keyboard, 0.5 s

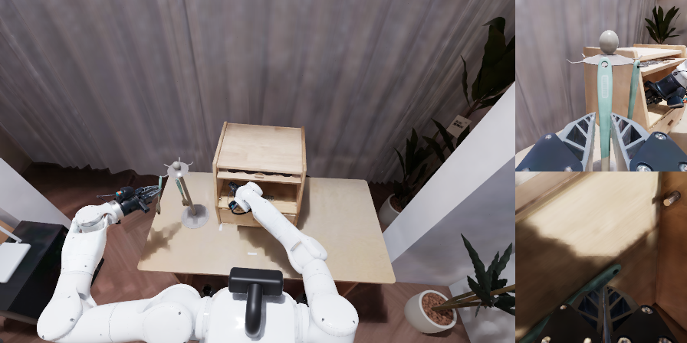R -73 1018 722, -19 78 60, -74 -52 44, 0. L -397 853 607, 67 21 71, 73 -1 -68, 12. Camera 1198, 1 77 64, 100 -2 0

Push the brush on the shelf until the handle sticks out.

L> a1 f1 w4 x12
